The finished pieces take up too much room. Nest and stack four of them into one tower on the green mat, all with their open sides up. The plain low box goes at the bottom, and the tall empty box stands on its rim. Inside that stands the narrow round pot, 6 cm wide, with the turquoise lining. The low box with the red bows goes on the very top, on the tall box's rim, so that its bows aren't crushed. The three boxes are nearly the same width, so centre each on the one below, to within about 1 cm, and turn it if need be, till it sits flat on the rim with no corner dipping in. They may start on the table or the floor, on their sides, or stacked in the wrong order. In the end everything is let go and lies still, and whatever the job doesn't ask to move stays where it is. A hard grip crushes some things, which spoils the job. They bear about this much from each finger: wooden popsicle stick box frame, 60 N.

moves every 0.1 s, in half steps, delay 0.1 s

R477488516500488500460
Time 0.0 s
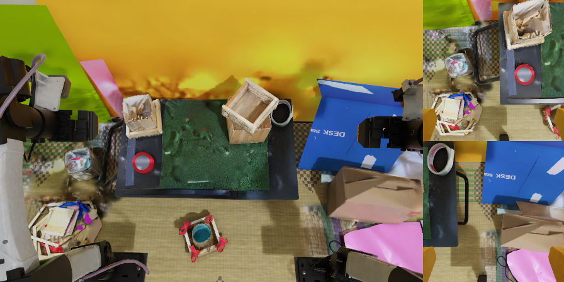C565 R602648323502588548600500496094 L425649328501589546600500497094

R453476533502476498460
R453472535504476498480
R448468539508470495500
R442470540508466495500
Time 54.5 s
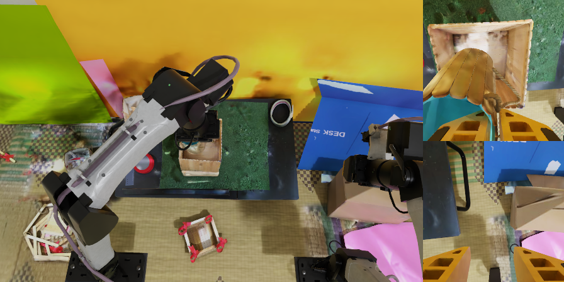C565 R596673311504591541599502486035 L499664330511597521599490495005

L506522497486502503500
L506524499488502503500
L506520497488502503500
L508518497490502501500
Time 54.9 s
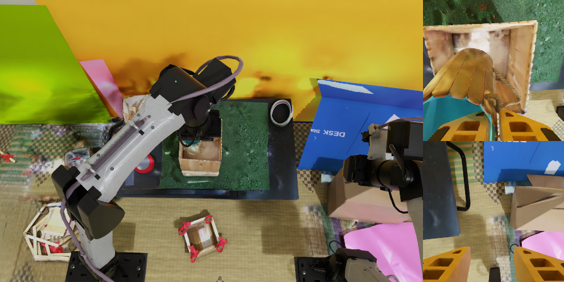C565 R596673311504591541599502486035 L500667331509598518600492496005

L508518499492502501500
L508520499492502501500
L508522501492502501500
L510524503492500499500
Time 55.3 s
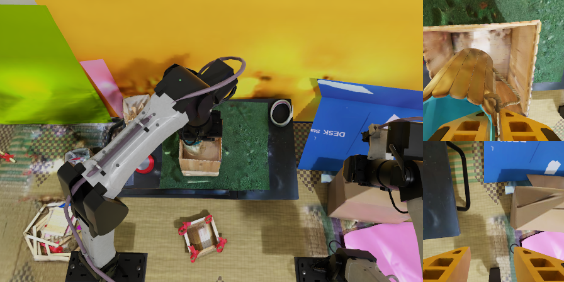C565 R596673311504591541599502486035 L500669331507599516600494496005

L510520503492500499500
L508520499492500499500
L506522495492502501500
L503524494492502501500
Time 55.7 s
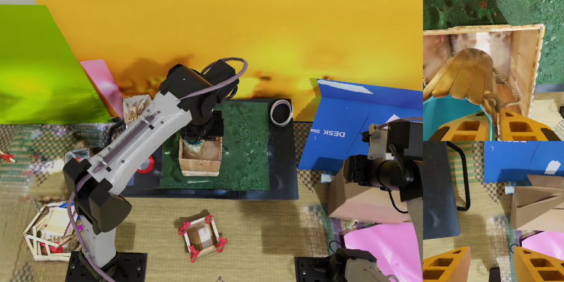C565 R596673311504591541599502486035 L501671332506599514600494496005

L501528492492502501500
L499536490488502503500
L497540486486500505500
L497538486488500505500
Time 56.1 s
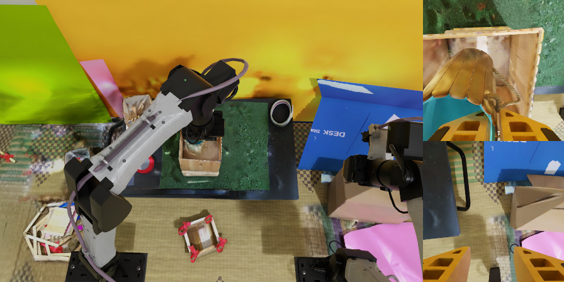C565 R596673311504591541599502486035 L501672333507599515600494496005

L497542486486500505500
L494536484490500501500
L495528486496500498500
L494526484
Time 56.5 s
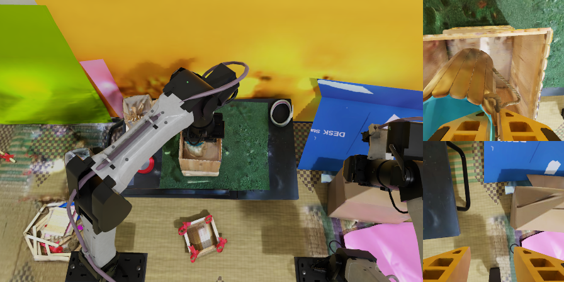C565 R596673311504591541599502486035 L501676333506599513600495496005

L492514483
L492506485
L492506485
L494506484
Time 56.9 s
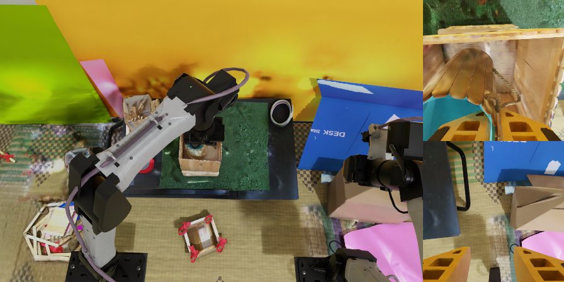C565 R596673311504591541599502486035 L501681333505599513600495496005

L492506485
L492506485
L492506485
L492508485
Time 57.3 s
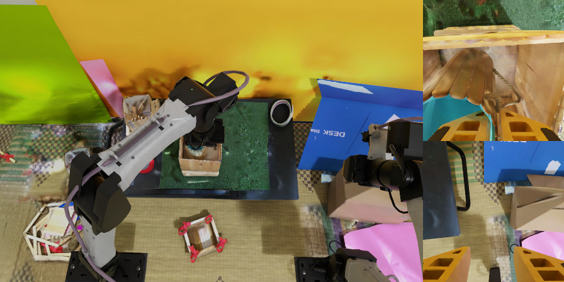C565 R596673311504591541599502486035 L501684334505599513600495496005

L493508487
L493506487
L492508485
L494506484
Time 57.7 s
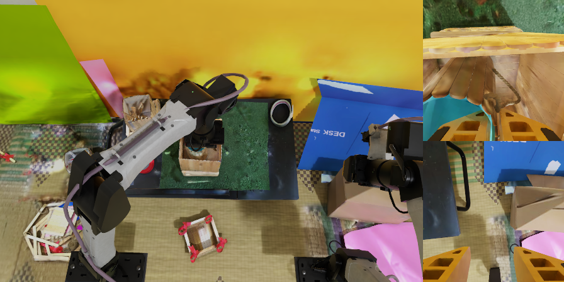C565 R596673311504591541599502486035 L501686334505599513600495496005

L495504486
L495504490496500498500
L495510492496498500500
L495510492
L495510492
L493510493
L495510492
L495510492
L495510492
L495510492
L495510492
L495510492
L495510492
L500500500500500500500
hold
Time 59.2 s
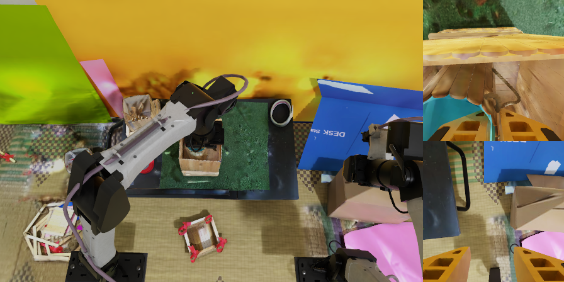C565 R596673311504591541599502486035 L502687335506599513600495496005

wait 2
L500500500500500500514
L500500500500500500510
L500500498500500500505
hold
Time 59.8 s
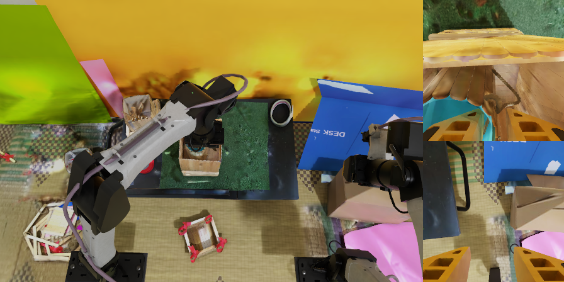C565 R596673311504591541599502486035 L502687335506599513600495497016

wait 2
L497476494
L495450488
L503426486
L517410488507502493500
L515396472513506487500
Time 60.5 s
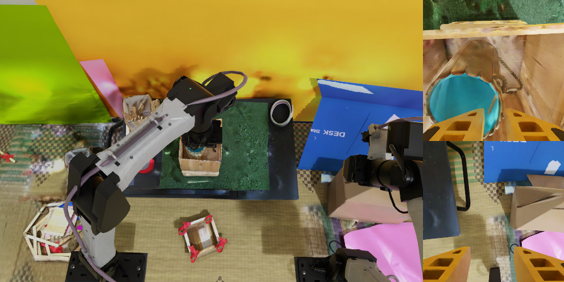C565 R596673311504591541599502486035 L500683333503599511600497497015

L505386453517508484500
L501420432511518491500
L500452422507526493500
L496496414498530504500
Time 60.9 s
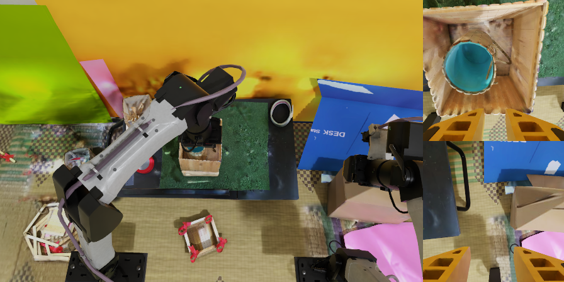C565 R596673311504591541599502486035 L500671328507599514600493494015

L496530414495534507500
L502538415496538504500
L499526424500536500500
L499522424502538498536
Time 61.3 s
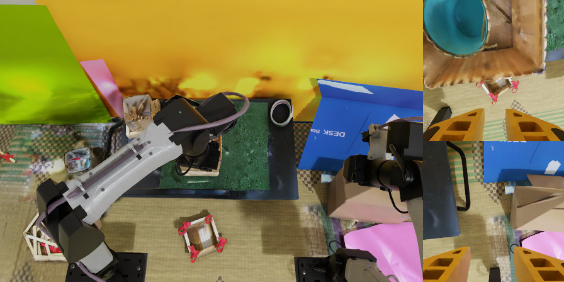C565 R596673311504591541599502486035 L498675314506599511597497477015

L499528424502538496536
L497528432500534498517
L497534432500536500500
L499540432500540498500
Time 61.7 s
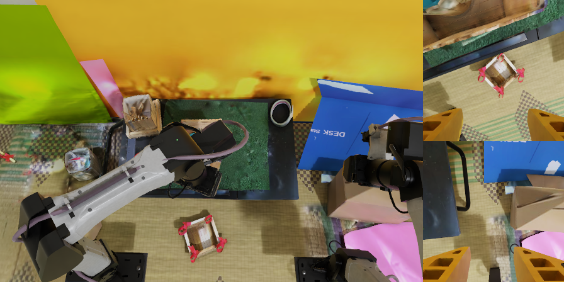C565 R596673311504591541599502486035 L497682304508599511592497462050

L497536432500538498500
L498540434500538498500
L500546436500540498500
L500548438500538498500
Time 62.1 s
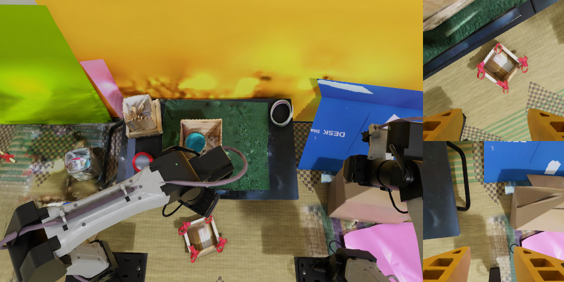C565 R596673311504591541599502486035 L496690295510599510584497446051

L498554442500538500500
L500556442500538498500
L499556444498538500500
L501562448498538500500
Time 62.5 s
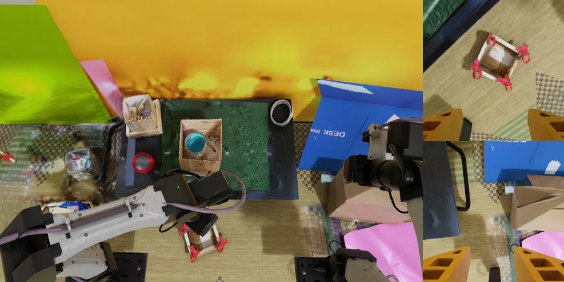C565 R596673311504591541599502486035 L496701287511599509573498432051

L503566451498538498500
L501570452498538500500
L501576452498538502500
L502582456496538504500
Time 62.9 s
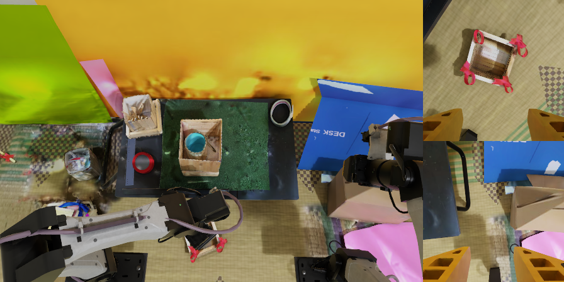C565 R596673311504591541599502486035 L496710282515599509562497422051

L500588456497536506500
L500588460497532508500
L500588464497530506500
L499582468495526507500
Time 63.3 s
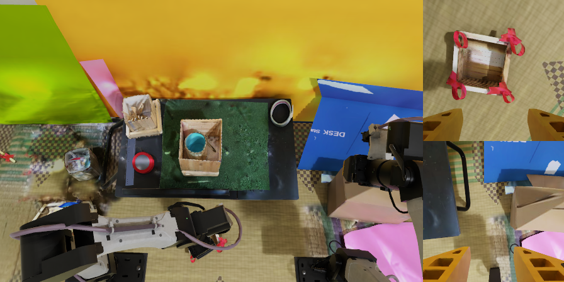C565 R596673311504591541599502486035 L498726278517598507548498412051

L495560472495520507500
L496550476495514507500
L502544482496510504500
L500544482496510504500
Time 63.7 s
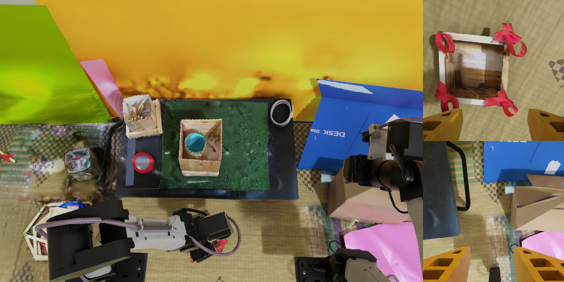C565 R596673311504591541599502486035 L499735276516598506542499409051

L496540480496508504500
L494534482496508504500
L494528482496508504500
L496526484496508504500
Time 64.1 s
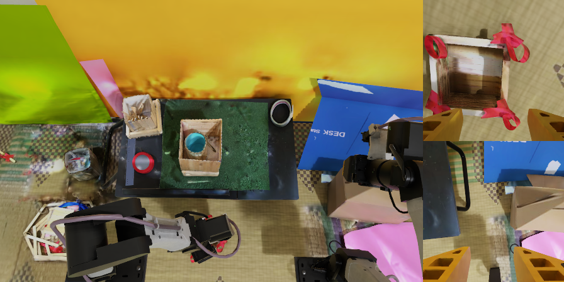C565 R596673311504591541599502486035 L500741276516598506541499409051

L496524484496506504500
L496526484496506504500
L496524484496506504500
L496518482496506504500
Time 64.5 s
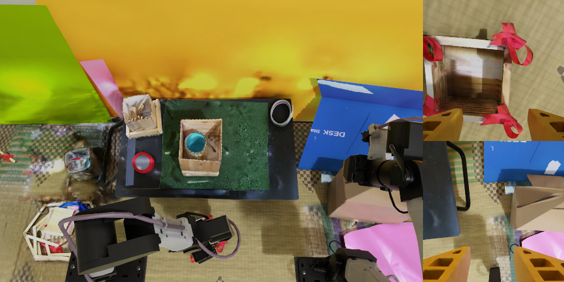C565 R596673311504591541599502486035 L500744276516599506540499409051

L496512482496506504500
L498508484496506502500
L497508486496506502500
L497508486496506502500
L496508484496506502500
L496508484496506502500
L496508484496506502500
L496508484496506502500
L494508484496506502500
L495506486496504502500
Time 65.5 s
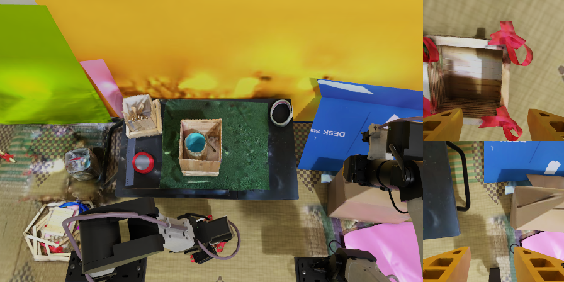C565 R596673311504591541599502486035 L500745275516599505539499408051

L497504492
L499502494
L499502494
L499502494
L499502494
L499502494
L500502496
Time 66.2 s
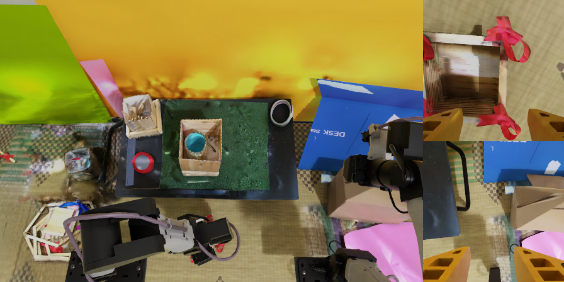C565 R596673311504591541599502486035 L500745274515599504539498408051

hold
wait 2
L518516502504500498500
L537532504508498495500
L536546502508500495500
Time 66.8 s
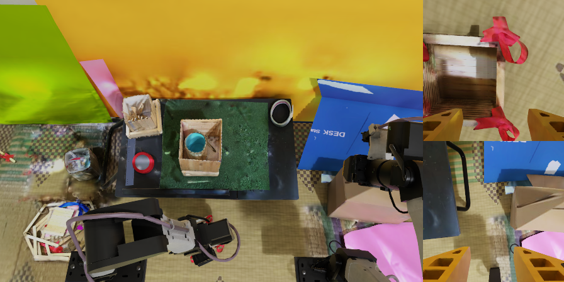C565 R596673311504591541599502486035 L500747274515599504537498407051

L537548506508498495500
L531548511508496495500
L525546514506496497500
L521534514506494497500
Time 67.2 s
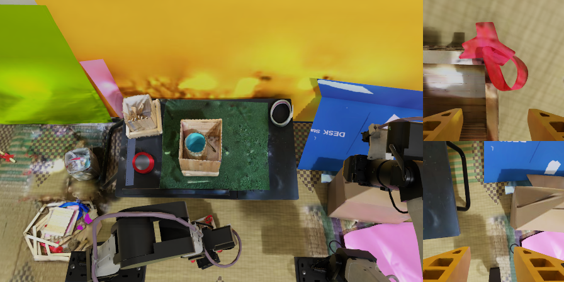C565 R596673311504591541599502486035 L503757272516599504535498406051

L523526514506494497500
L525520514506494495500
L525518514506496495500
L521514514506496497500
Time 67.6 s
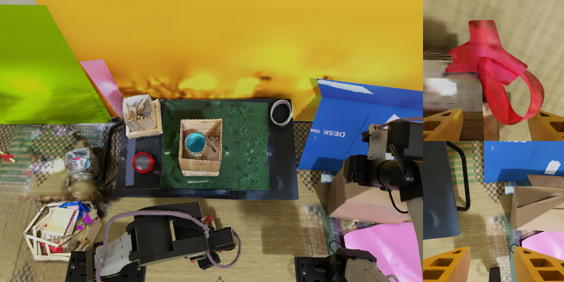C565 R596673311504591541599502486035 L504763272516599504536498407051

L515506511504496498500
L511500507
L507498505502498498500
L498500502500500500500
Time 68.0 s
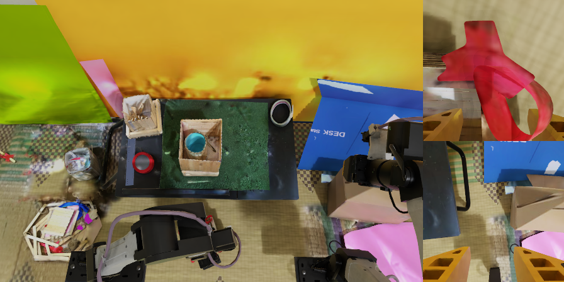C565 R596673311504591541599502486035 L504765272516599504536498407051

L494500501
L494500501
L494500503
hold
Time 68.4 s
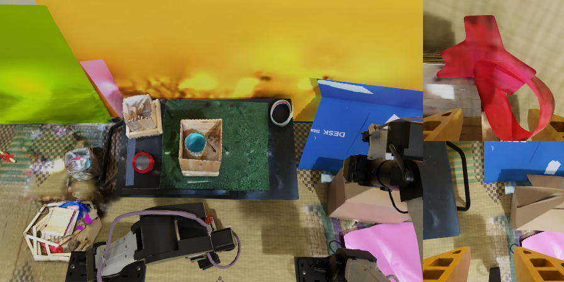C565 R596673311504591541599502486035 L503765272516599504536498407051

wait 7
L502498502500500500494
L502498500500500500494
L502498500500500500489
L502498500500500500489
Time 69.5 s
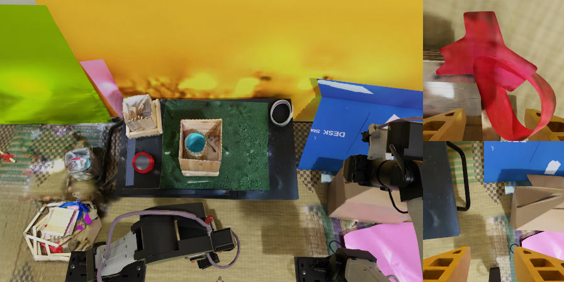C565 R596673311504591541599502486035 L503765272516599504535498406044

L502498502500500500489
L502498502500500500489
L502498500500500500489
L502498500500500500489
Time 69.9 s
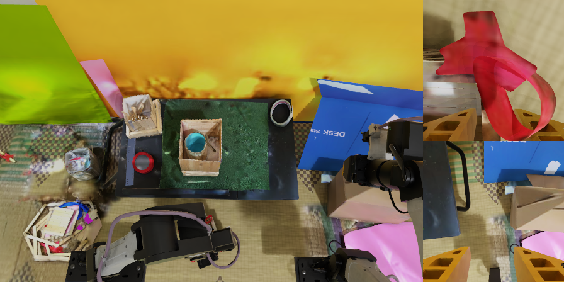C565 R596673311504591541599502486035 L503765272516599504535498406027

L502498500500500500489
L502498502500500500489
L502498502500500500491
L502498500500500500493
